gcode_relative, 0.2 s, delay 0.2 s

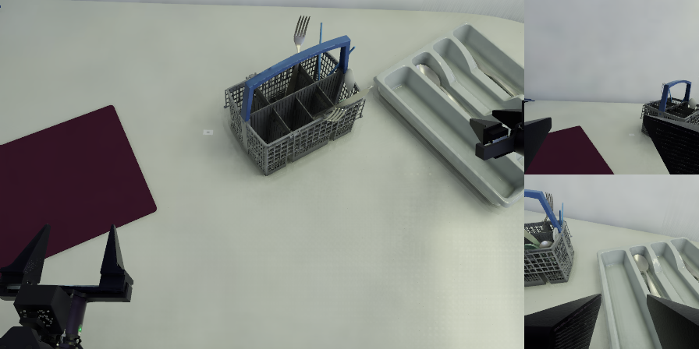R 469 -346 163, 77 31 -55, 37 -93 0, 45. L 242 290 214, 100 -2 -3, -2 -100 4, 88. Camera 13 50 833, 46 -2 -89, -1 -100 2

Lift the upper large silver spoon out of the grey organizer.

T1 G91 G1 X24.8 Y-5.4 Z-11.3 A-0.7 B3.6 C2.8 S31.1
